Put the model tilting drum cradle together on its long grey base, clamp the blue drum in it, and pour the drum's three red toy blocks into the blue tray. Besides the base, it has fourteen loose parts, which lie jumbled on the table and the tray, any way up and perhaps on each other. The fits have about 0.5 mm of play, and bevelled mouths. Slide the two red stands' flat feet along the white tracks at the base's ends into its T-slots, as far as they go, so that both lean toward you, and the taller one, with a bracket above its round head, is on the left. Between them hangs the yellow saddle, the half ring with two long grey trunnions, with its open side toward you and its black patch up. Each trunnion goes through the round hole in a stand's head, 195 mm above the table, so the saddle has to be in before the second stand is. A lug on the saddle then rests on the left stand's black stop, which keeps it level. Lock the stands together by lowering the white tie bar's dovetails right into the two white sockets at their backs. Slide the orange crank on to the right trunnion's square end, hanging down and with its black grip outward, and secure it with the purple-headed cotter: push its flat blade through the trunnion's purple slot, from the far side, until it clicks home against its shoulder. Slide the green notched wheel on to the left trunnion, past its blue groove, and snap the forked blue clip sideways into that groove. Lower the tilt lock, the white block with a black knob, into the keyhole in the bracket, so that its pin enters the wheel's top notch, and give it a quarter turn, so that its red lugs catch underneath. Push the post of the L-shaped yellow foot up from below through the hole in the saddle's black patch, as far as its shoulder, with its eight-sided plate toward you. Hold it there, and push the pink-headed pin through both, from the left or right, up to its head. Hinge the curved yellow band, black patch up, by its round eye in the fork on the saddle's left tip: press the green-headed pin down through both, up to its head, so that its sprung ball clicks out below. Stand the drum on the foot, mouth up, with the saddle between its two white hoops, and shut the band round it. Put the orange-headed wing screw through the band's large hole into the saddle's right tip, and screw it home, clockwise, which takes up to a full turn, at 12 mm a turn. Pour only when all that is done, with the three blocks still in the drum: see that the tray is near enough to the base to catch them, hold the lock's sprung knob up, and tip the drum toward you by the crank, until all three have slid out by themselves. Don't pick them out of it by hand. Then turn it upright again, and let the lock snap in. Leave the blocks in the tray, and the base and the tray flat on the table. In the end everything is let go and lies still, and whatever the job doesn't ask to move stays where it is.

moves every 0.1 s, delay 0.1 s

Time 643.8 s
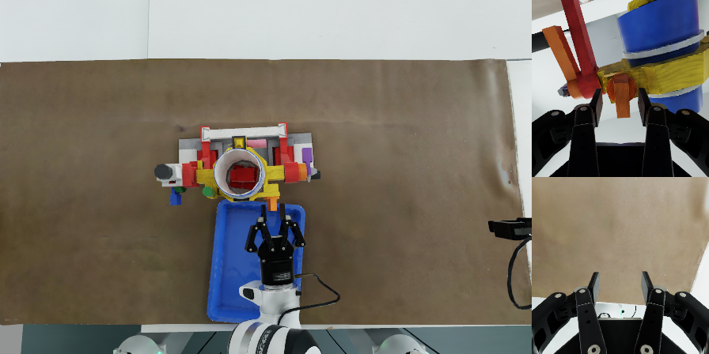C583 R616638244500600500600500509054e608574125 L505663254493500600404472493042e429582151

L499499470499500500500
L500501464493500499500
L501502460487500499500
L505505461478500497500
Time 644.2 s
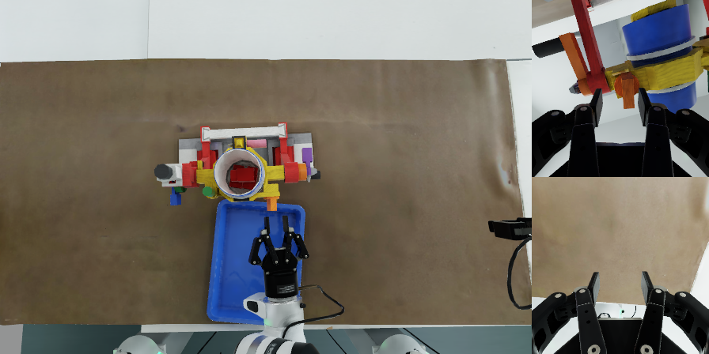C583 R616638244500600500600500509054e608574125 L507665246492504600404472493042e429582149

L507507464470500496500
L511510468462499494500
L514511470458499493500
L518514472455499492500
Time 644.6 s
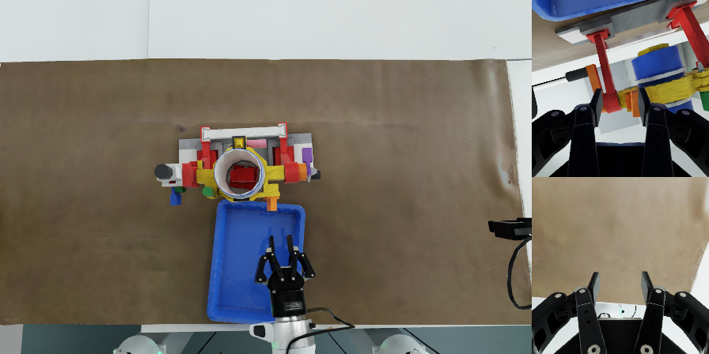C583 R616638244500600500600500509054e608574125 L510671234489537592404473499042e423579145

L518517474455499491500
L519519474455498491500
L520520474455498492500
L520519475458498492500
